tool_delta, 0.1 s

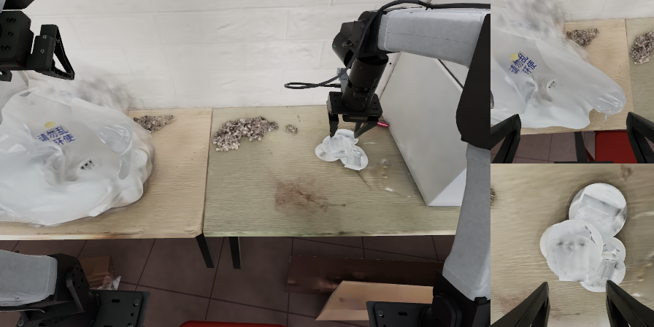R 222 468 464, -1 100 1, 100 1 -9, 53. L -325 241 375, 2 89 45, 100 -1 -2, 98. Camera 552, -1 78 62, 100 2 0

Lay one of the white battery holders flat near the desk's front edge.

R497500501500498500499
